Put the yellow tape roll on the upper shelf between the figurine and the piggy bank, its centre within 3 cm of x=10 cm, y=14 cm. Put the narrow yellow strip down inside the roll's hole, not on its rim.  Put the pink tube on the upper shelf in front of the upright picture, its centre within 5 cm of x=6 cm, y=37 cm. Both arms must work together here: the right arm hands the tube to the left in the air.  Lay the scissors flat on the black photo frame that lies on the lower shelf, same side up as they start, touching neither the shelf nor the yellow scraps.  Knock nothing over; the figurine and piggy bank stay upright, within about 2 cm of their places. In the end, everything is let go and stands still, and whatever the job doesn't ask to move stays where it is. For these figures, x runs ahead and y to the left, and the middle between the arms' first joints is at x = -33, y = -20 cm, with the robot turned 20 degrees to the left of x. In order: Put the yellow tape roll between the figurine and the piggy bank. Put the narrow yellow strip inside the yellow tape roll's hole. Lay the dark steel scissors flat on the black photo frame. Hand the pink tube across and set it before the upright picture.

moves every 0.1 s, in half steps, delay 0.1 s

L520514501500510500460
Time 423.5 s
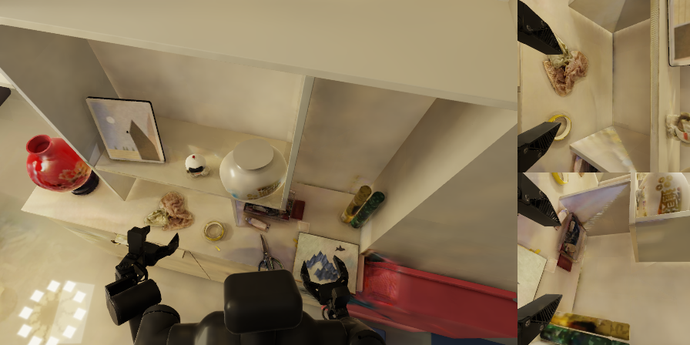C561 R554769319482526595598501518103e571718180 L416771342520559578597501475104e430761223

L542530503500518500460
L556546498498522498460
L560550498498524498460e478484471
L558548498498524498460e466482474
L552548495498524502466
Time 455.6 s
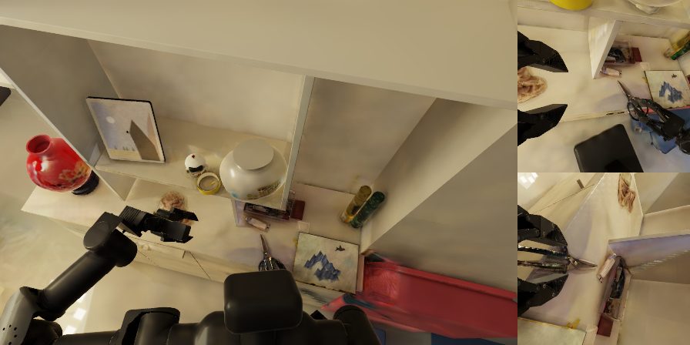C561 R513812319467547582593499538048e582745204 L444756337542589520473534410055e370702252

R495512508e507510516
R495512508500498502500e509510519
R497510508
R500506506
R500502502
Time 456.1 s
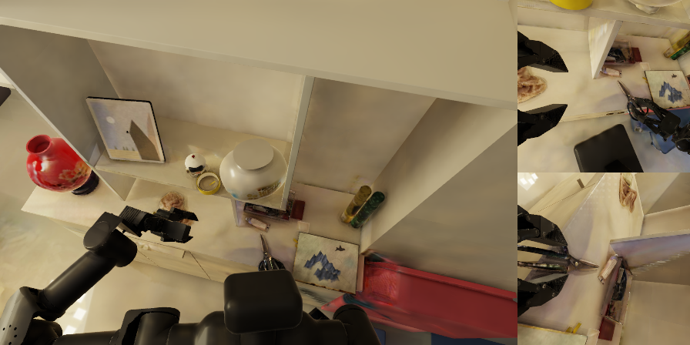C561 R512814320466547581592500539048e583747206 L444756337542589520473534410055e370702252

hold
hold
R500502500500500500468
R500502500500500500468
R500502500500500500476
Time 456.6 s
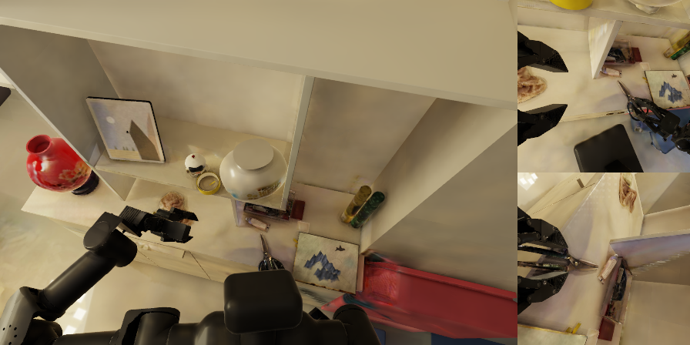C561 R512814321466547581592500539035e583747206 L444756337542589520473534410055e370702252

R500502500500500500488
R500502500500500500488
R500502500500500500488
R502486498
R502472496
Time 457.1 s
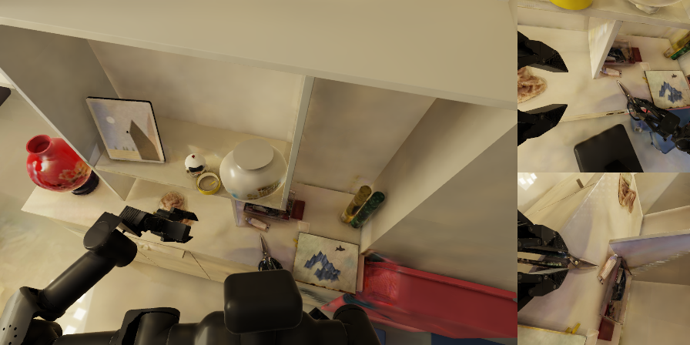C561 R512814321466547581592500539029e583747206 L444756337542589520473534410055e370702252

R502438494
R505418492
R504440496
R502478498
hold
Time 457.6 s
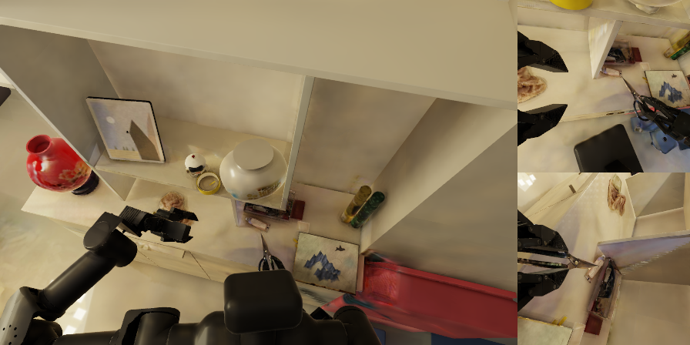C561 R512801319465547581592501539029e586743203 L444756337542589520473534410055e370702252

hold
hold
R526498500500496498490
R550500501500490498490
R570502502500488498490
R576502501500488498490
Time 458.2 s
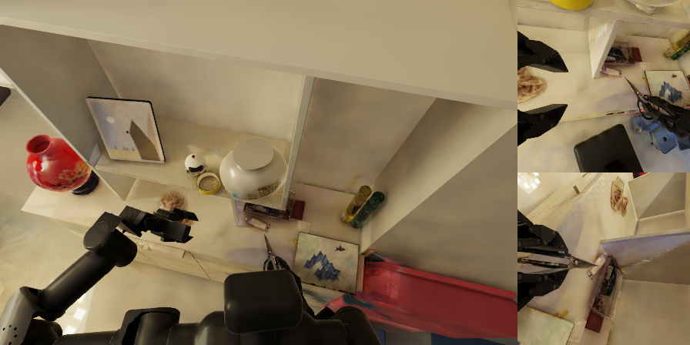C561 R518802319462547579590501543029e592739204 L444756337542589520473534410055e370702252

R572502501500488498490
R572506501500488498490
R576506501500488498490
R578506501500488498490
R578506501500488498490
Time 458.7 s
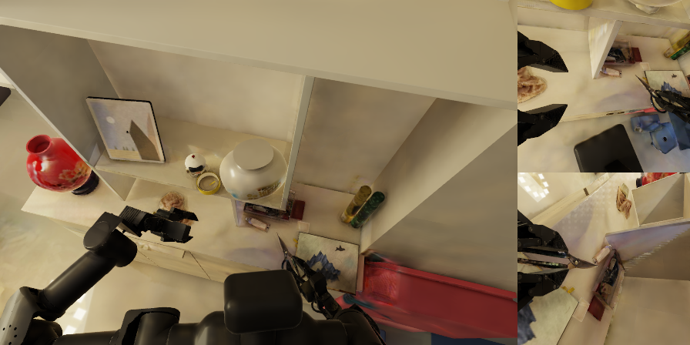C561 R536802319453547575585501553029e604730206 L444756337542589520473534410055e370702252

R578506499500488496490
R578506499500488496490
R578506501500488498490
R580506501500488498490
R580504501500488498490
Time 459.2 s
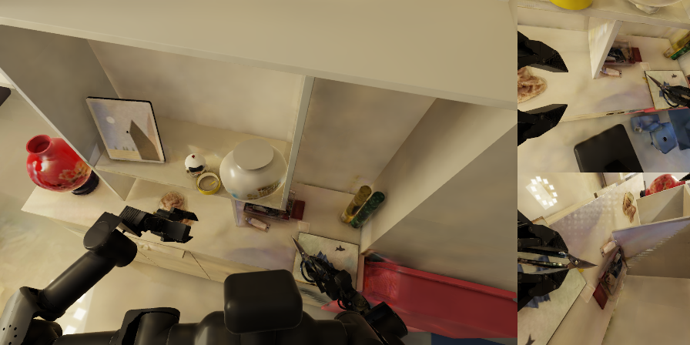C561 R554802319444547569578501563029e613723209 L444756337542589520473534410055e370702252

R578506501500488498490
R574508503500488498490
R564506504500490498490
R550512505502494498490
R536518504502496498490e495518510
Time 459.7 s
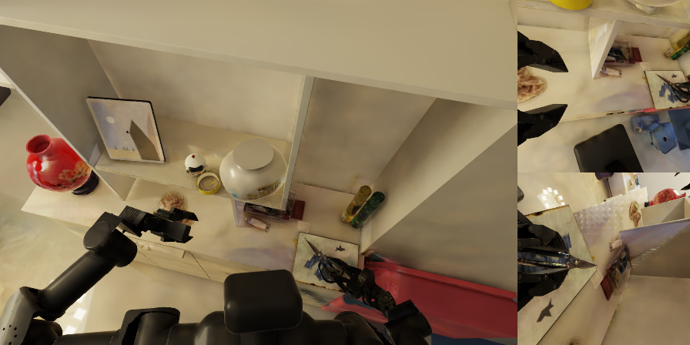C561 R570804319438547562571501571029e617720214 L444756337542589520473534410055e370702252

R524520504500496500490
R514510505
R506510504
R502514502
R500516500
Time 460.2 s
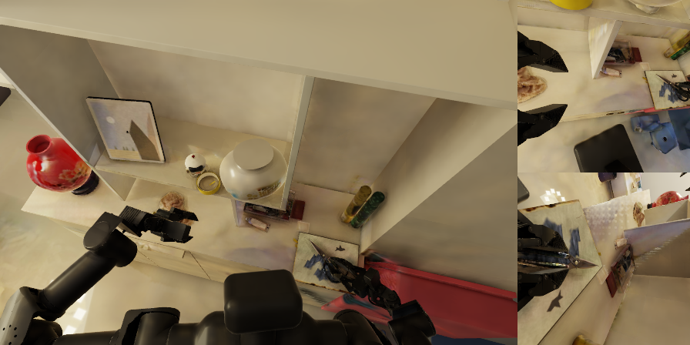C561 R575808319436547561569500572029e616724216 L444756337542589520473534410055e370702252

R500514502
R500512502
R500512502
R500510502
R500504502500500500514
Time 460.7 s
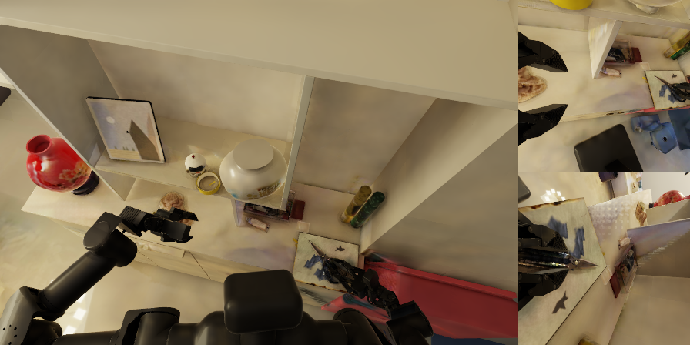C561 R575812319436547561569500572029e615726217 L444756337542589520473534410055e370702252

R500500500500500500514
R500500500500500500511
R500500500500500500505
hold
hold
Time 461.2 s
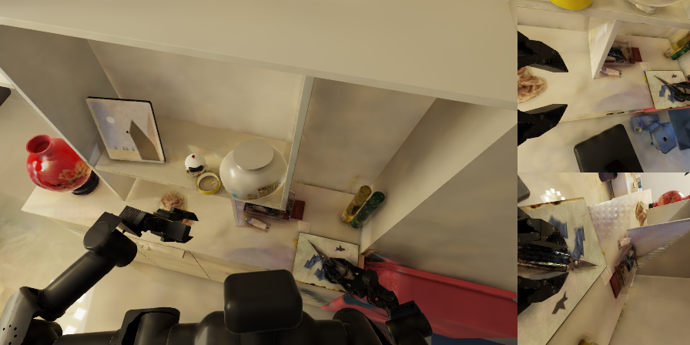C561 R575812319436547561569500572041e615726217 L444756337542589520473534410055e370702252

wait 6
R506476494
R511450489
R484454505498496498511
R455470521496492498511
R446474529500490498509
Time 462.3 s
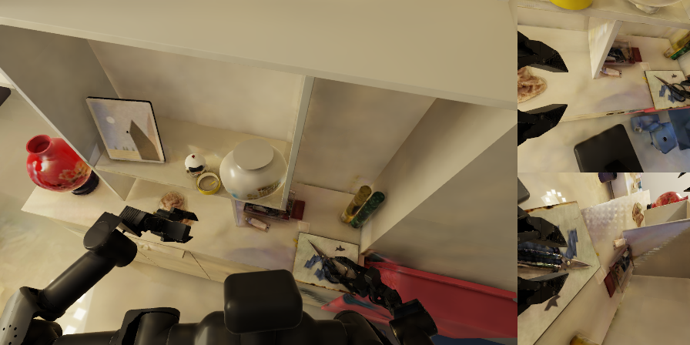C561 R571804320435548559568501574049e618721217 L444756337542589520473534410055e370702252

R446482533500490498500
R440492536498490498500
R433490542500490498500
R456492529500494498500
R456492527500494498500
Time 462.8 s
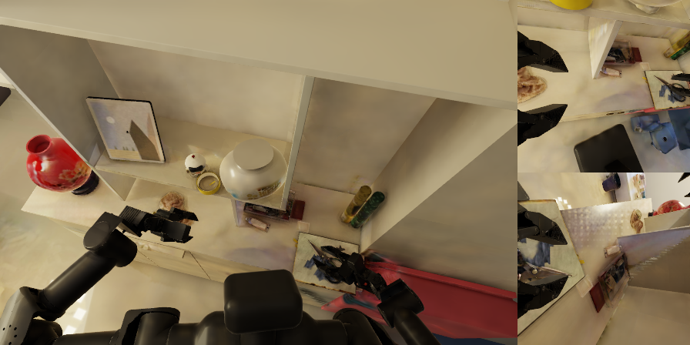C561 R559802328433550554563500578052e621723224 L444756337542589520473534410055e370702252

R446496533498492498500
R433488542500488500500
R456488531502492500500
R456490531500494498500
R446496535498492498500
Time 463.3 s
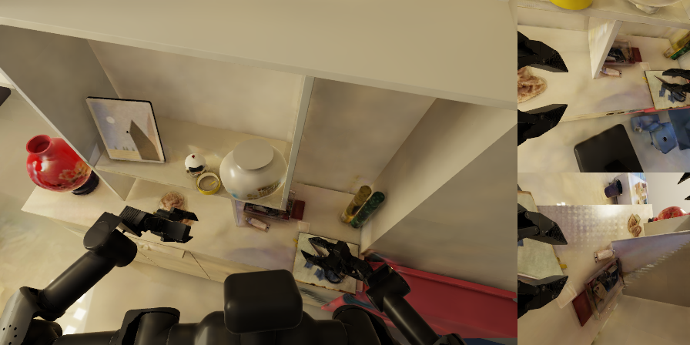C561 R547802335431553549558501582052e621728234 L444756337542589520473534410055e370702252

R433486544502490498500
R456490529502494500500
R454488529500494500500
R446496535498492498500
R433486544500490498500
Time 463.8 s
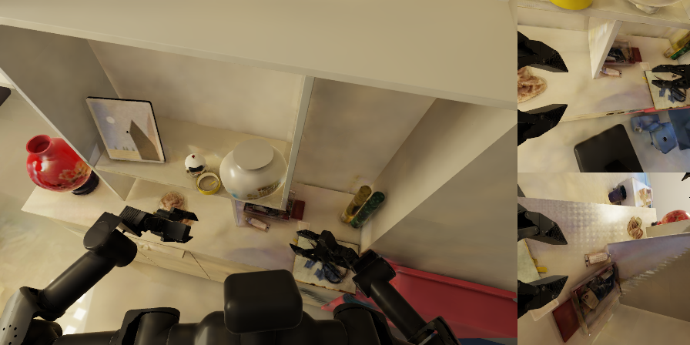C561 R536801342429555544553500585052e618734242 L444756337542589520473534410055e370702252

R456488531502494500500
R456488531502494500500
R446498533498492498500
R433490542498490498500
R456490531500494500500
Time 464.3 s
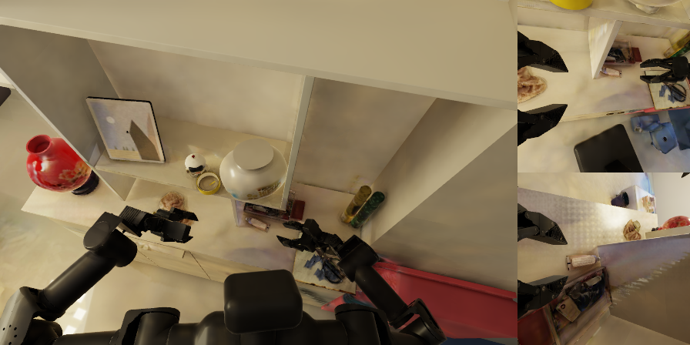C561 R523800350427557538547500588052e612742253 L444756337542589520473534410055e370702252

R458496529502494500500
R456512527498494498500
R452510527498494500500
R462506524
R477504515500498500500
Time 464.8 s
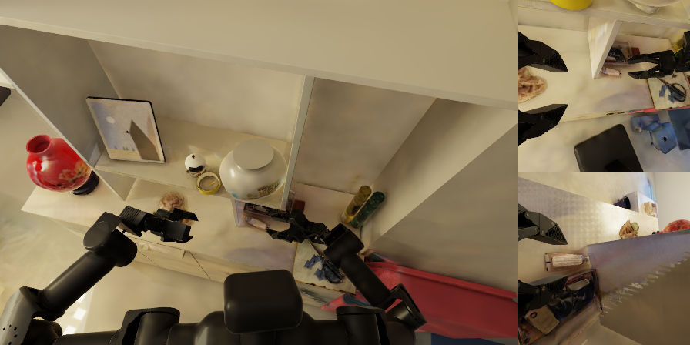C561 R512800357426557535542500591052e604748263 L444756337542589520473534410055e370702252

R486512507
R490518505
R490520501
R492516501
R494516502
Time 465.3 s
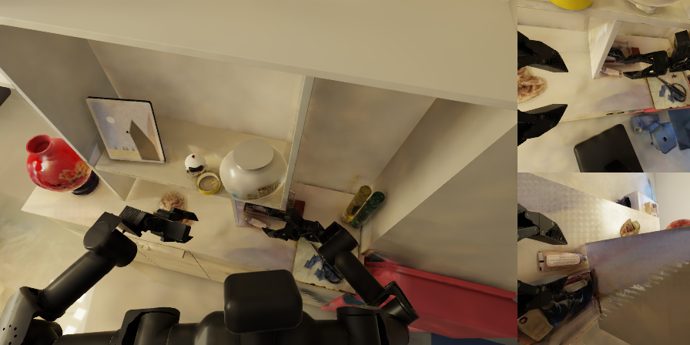C561 R509804359426557534542500591052e601750265 L444756337542589520473534410055e370702252

R494514502
R492514501
R494512500
R496506500
hold
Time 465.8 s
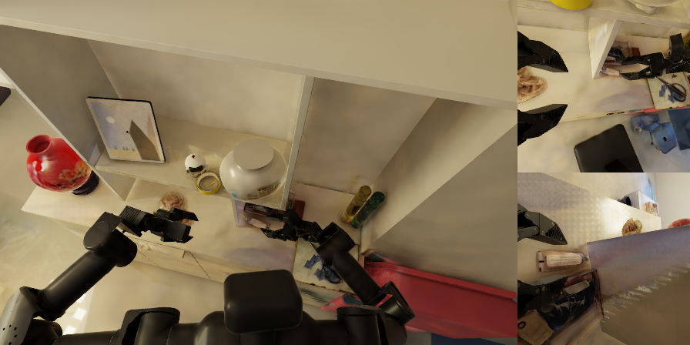C561 R508807360425557534542500591052e599751266 L444756337542589520473534410055e370702252

hold
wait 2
R494514500500496500500
R490524503500494498500
R490526503500494498500
R494512504
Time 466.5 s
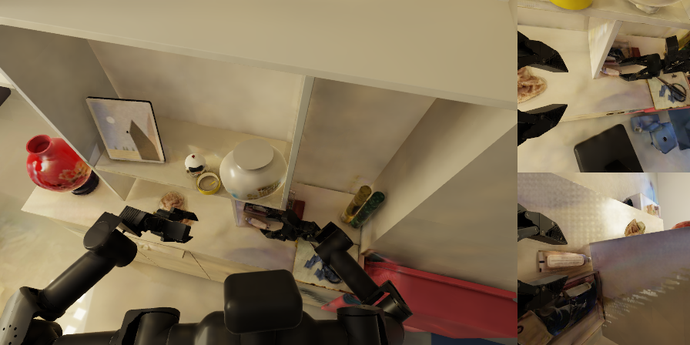C561 R506810360425558532539500592052e597752267 L444756337542589520473534410055e370702252

R496510502
R494512504500498500500
R494514502
R496514504500498500500
R494514502
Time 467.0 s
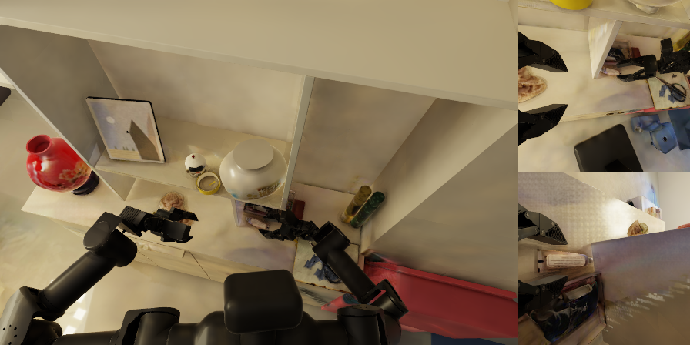C561 R505813361424558530537500593052e595752269 L444756337542589520473534410055e370702252

R494512502500498500500
R496506502
R500500502
hold
hold
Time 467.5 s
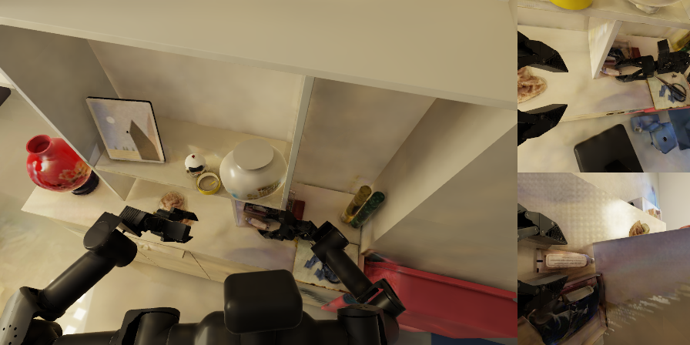C561 R504815361424558530536500593052e594753270 L444756337542589520473534410055e370702252

hold
R500500500500498500471
R500500500500500500471
R502500502500500500478
R502502500500500500488
R502502500500500500488
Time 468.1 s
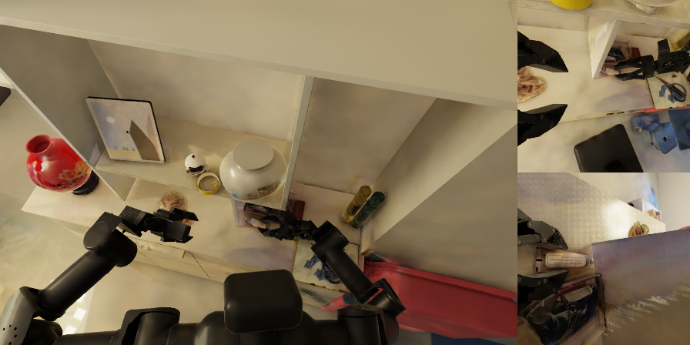C561 R504814361424557529536500593037e594753270 L444756337542589520473534410055e370702252

R502502500500500500488
R506486498
R510472497
R518440495
R522420493
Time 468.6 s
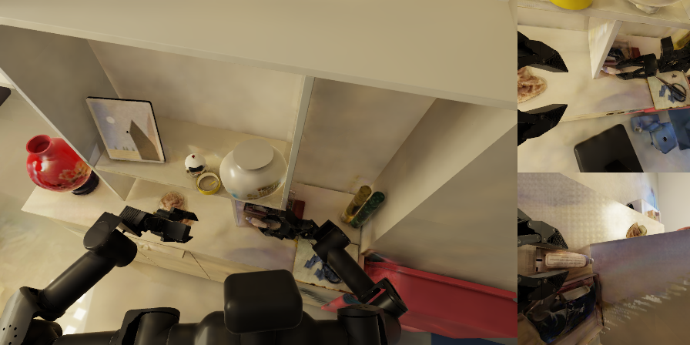C561 R505810360424558529535500593037e596752270 L444756337542589520473534410055e370702252

R516444497
R506480500
R502504496
hold
hold
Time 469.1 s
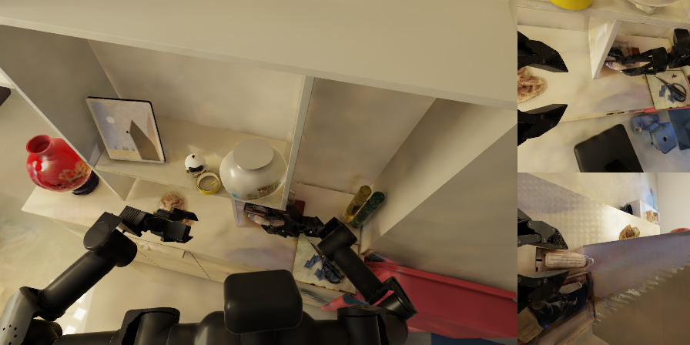C561 R507802360424557529536500593037e600749268 L444756337542589520473534410055e370699253

R493490482504504500490 L518506497502504502500
R486480463512506501490 L536514494504508506500
R478474444516508501490 L547522491503514512500
R478474436518508501490 L545526489505516518500
R480478443514506503490 L533532484501514518500
R480480443512506503490 L545534479499514512500
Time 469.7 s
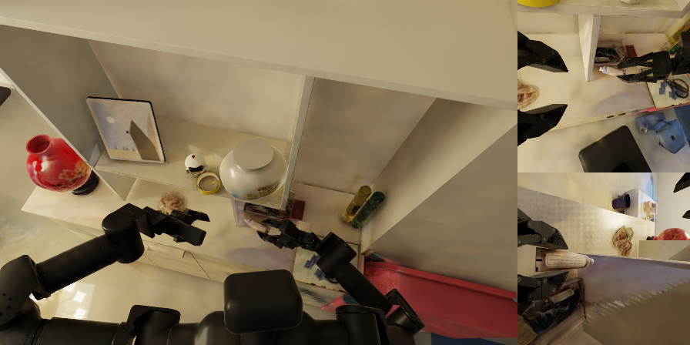C561 R503796350425552541541488590037e604749257 L454759337538590522464537414055e373674264

R478474440516508501490 L555532486501514512500
R476474438516506501490 L555530484501516512500
R474476434516506503490 L555536484501516512500
R474474434516508503490 L557540486501514510500
R474478434514508503490 L555538486499514510500
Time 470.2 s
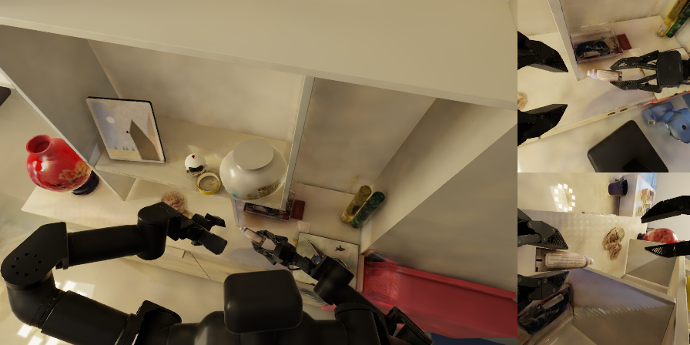C561 R498788338429544555548474584037e606748245 L467765336532592522452536420055e384663281

R467478450512506503490 L541544491500510506500
R464482466508504501490 L526544500500506504500
R465480478506504502490 L518542499
R471482484506502502490 L516534501
R485490489 L508522499e507518516
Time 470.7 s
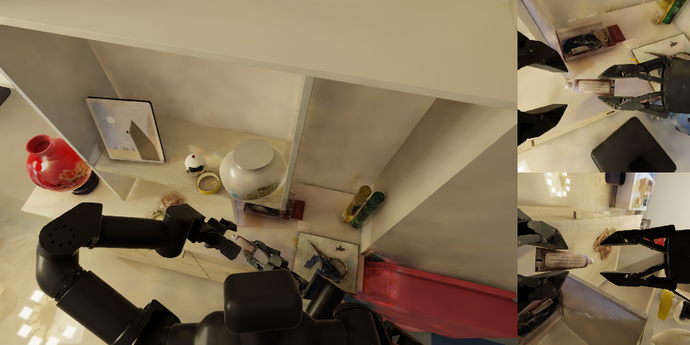C561 R491783329431537562553467578037e604749238 L475774336530593520446534423055e393662295

R486494499 L506518498
R485496509 L506516500
R483494511 L506516502
R487496509 L504514502
R490496507 L504512502
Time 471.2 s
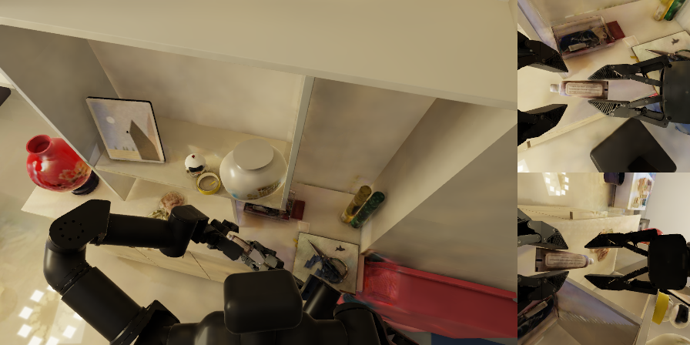C561 R487782329431537562553467578037e601751238 L477778336530593520446533423055e395665298

R490496505 L504510502
R492496507 L506510502
R490496507 L504510502
R494498506 L504508500
R496498502 L502504500
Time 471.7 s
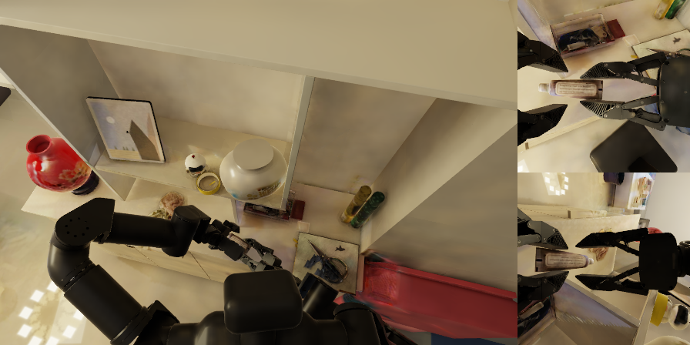C561 R485781330431537562553466578037e599753239 L477780336529594520446533423055e396666300

hold
hold
hold
L500502500500500500461
L500502500500500500461
L500502500500500500469
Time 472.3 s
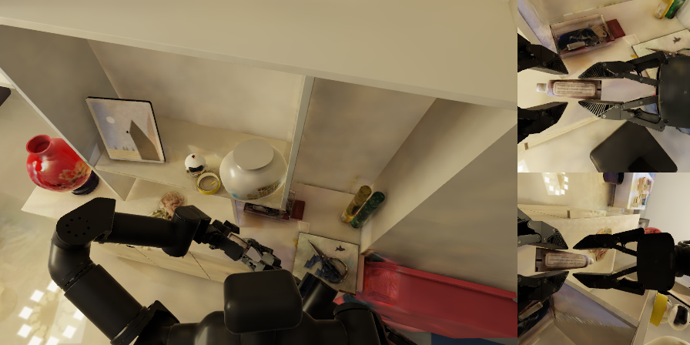C561 R485781331431537563553466578037e598753240 L477781336529594520446533423031e396666300

L500500502500500500486
L500500502500500500487
L500500502500500500487
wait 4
R500500500500500500524
R500500500500500500524
R500500500500500500519
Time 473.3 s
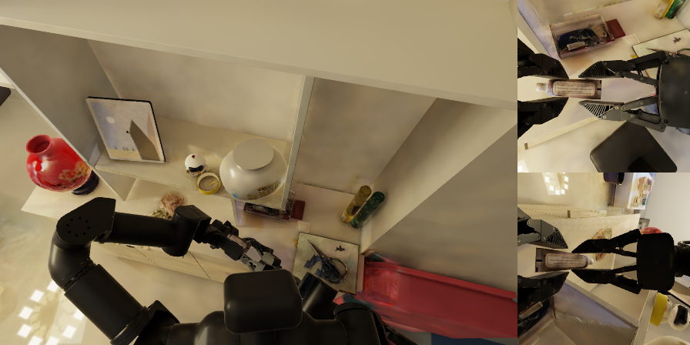C561 R485781331431537562553466578045e598753240 L477781336530594520446533423030e397666300

R500500500500500500508
hold
hold
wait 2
R504500498 L479490511
R508500495 L458478523
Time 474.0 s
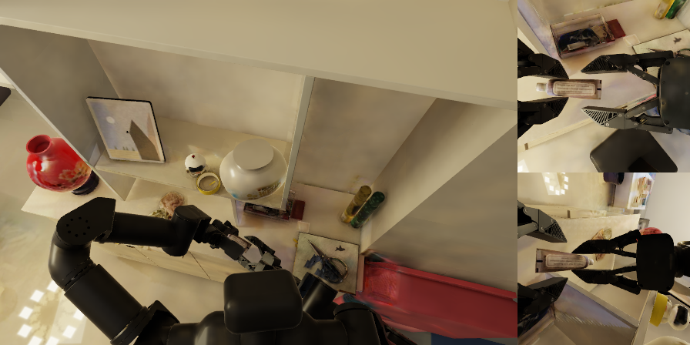C561 R485781331431537562553466578059e599753240 L477781336530594519446533423030e396666299

R510500495 L442466536
R512502495 L439460538500494498490
R512500497 L439456538500492498490
R508502499 L462472528502494498490
R508500499 L464468524500492498490
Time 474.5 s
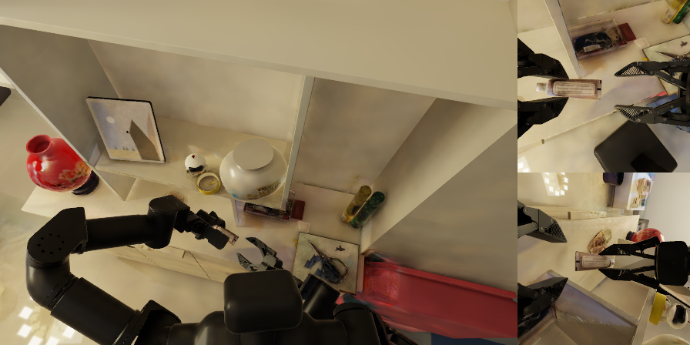C561 R486781329431537562553467578059e600751238 L465773343530594518447532421030e387665289

R510500495 L453460521496490498490
R512500495 L442450532498488496490
R510502497 L462464524500492498490e474514464
R510502497 L460466524500492498490
R512500495 L454458523496492496490
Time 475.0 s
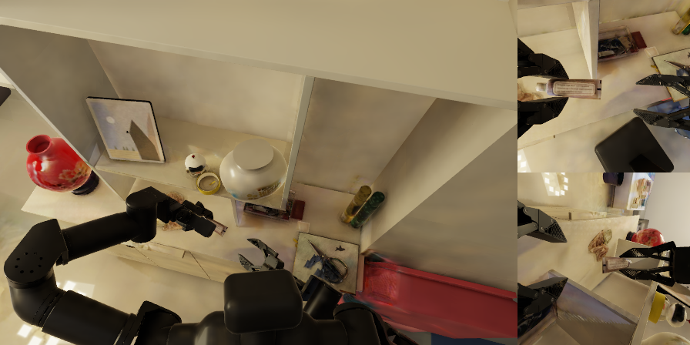C561 R488781328431536562553467578059e602750237 L454765347530594518453531417030e381666280

R514500493 L444452530498488496490
R510502497 L462464524500490498490
R510502497 L463466520498492496490
R512500495 L453460521496492496490
R516500493 L442452528498488496490
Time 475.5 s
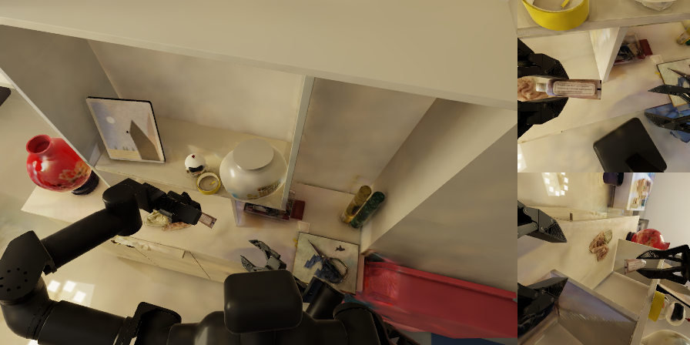C561 R490780326431536562553467578059e604748236 L444756351531594516459529413030e377668273

R512502495 L463466522500492498490
R512502495 L463466522498492498490
R514500493 L453460519496492498490
R517500491 L442450528498488496490
R512502495 L463464520500492496490
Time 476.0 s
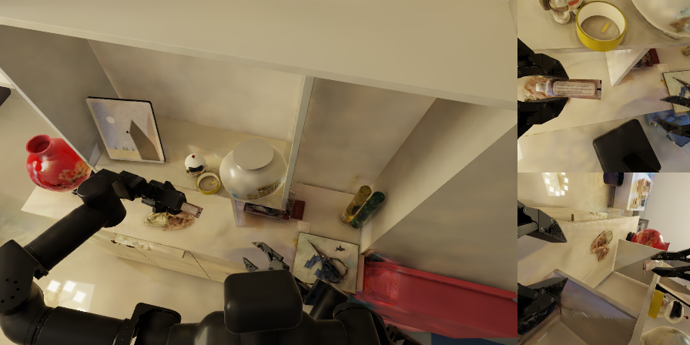C561 R492780325431536562553467578059e606746235 L432747356531594516466526410030e376670270

R512500495 L463464520498492498490
R514500493 L453458521496492498490
R517500491 L444450528498490498490
R512502495 L463466520500492498490
R510500495 L463470522498492498490
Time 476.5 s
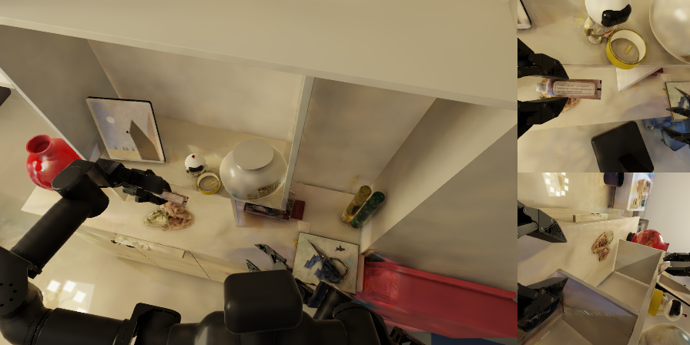C561 R495780323431536562553467578059e609743233 L421738361532593515474525407030e376669269

R512500495 L452466525496492496490
R514500493 L440462534496490498490
R512502495 L459476521496492500490
R510502495 L462484528496492500490
R510500495 L454486537496492498490e514500535
